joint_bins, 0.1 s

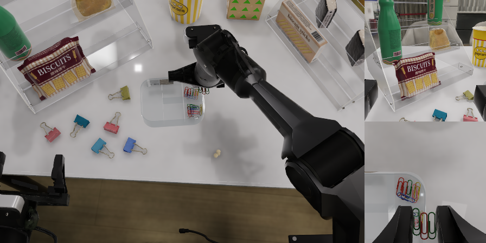R joints 34 122 -103 -7 58 35, 399 -29 86, 23 5 -97, 12 -99 -2, 19. L joints -3 3 0 -1 7 0, 180 289 178, 100 -1 -3, -1 -100 -6, 90. Camera 7 6 850, 36 1 -93, 4 -100 0

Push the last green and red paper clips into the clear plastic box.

129 133 121 128 131 129 48 128 128 128 128 128 128 255
